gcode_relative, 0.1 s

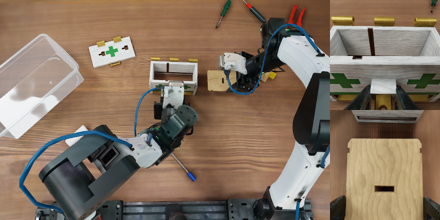R 400 -187 48, 2 50 -87, 100 -5 0, 74. L 352 -2 67, 91 -7 -42, -7 -100 2, 22. Camera 62 27 786, 31 0 -95, -2 -100 0

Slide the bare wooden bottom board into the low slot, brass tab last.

T1 G91 G1 X0.0 Y0.0 Z0.0 A0.0 B0.0 C0.0 S33.0
T2 G91 G1 X0.1 Y0.3 Z-2.1 A0.0 B0.0 C0.0 S19.3
